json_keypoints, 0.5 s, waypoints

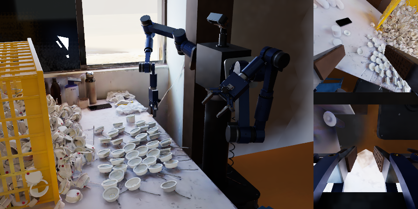R 243 -357 11, 1 0 -100, -1 100 0, 34. L 310 528 369, 76 0 -65, 34 -85 40, 75. Camera 933 1618 845, -32 -88 -34, -94 34 0
{"right": {"points": [242.1, -357.3, 131.3, 243.0, -384.5, 11.4, 242.5, -330.4, 11.3]}, "left": {"points": [218.8, 528.5, 447.0, 326.1, 487.7, 388.1, 293.7, 568.3, 349.7]}}

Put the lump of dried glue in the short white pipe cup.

{"right": {"points": [249.0, -357.0, 158.6, 250.1, -381.9, 38.6, 249.8, -332.6, 38.5]}}
